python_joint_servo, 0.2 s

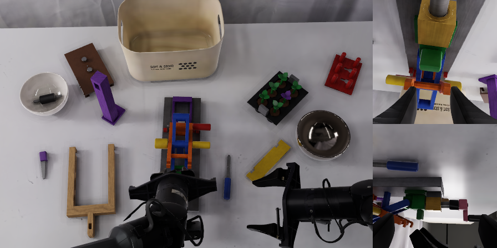R joints -15 90 -33 68 58 45, 249 -156 102, 19 76 -62, -98 21 -4, 84. L joints -62 102 -63 56 41 76, 312 8 117, 67 -5 -74, -3 99 -10, 32. Camera -3 -4 968, 45 -1 -89, -3 -100 0
right.servo_j([-0.254, 1.572, -0.577, 1.187, 1.008, 0.783])
right.gripper.move(0.084)
left.servo_j([-1.089, 1.786, -1.102, 0.983, 0.719, 1.335])
left.gripper.move(0.032)

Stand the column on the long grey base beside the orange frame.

right.gripper.move(0.085)
left.servo_j([-1.087, 1.775, -1.107, 0.974, 0.715, 1.333])
